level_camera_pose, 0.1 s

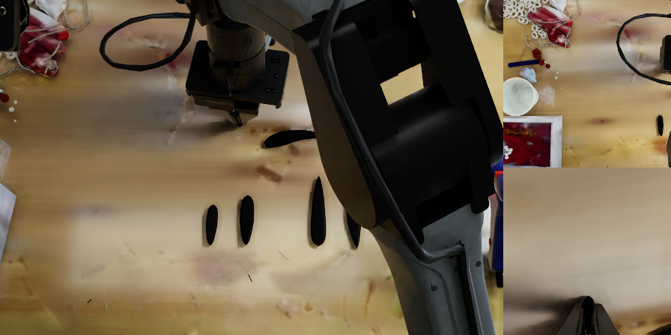R -21 679 390, 0 100 -2, 98 0 -17, 7. L -218 372 298, 0 87 49, 100 2 -4, 98. Camera 693, -1 90 43, 100 1 0
R495670347500600498598500483007 L446593325500587549600502496098

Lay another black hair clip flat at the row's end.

R495668348500600499598500483001
